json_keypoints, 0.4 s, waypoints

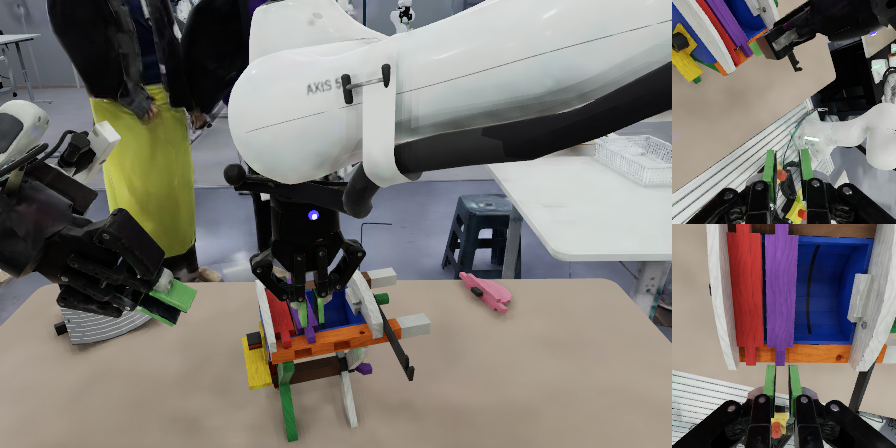R 403 23 210, 2 0 -100, 29 -96 0, 14. L 284 136 306, 12 -77 -63, -29 -63 72, 22. Camera -90 -28 567, 90 3 -44, 3 -100 -2
{"right": {"points": [400.8, 22.6, 330.0, 398.0, 39.5, 210.0, 408.0, 6.6, 210.0]}, "left": {"points": [269.7, 227.8, 381.3, 277.7, 122.2, 320.9, 290.0, 149.1, 290.5]}}

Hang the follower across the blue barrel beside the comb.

{"right": {"points": [432.7, -5.6, 350.0, 428.9, 10.5, 229.9, 438.7, -22.8, 230.1]}, "left": {"points": [270.6, 228.3, 381.2, 278.3, 122.9, 320.7, 290.6, 149.4, 290.6]}}
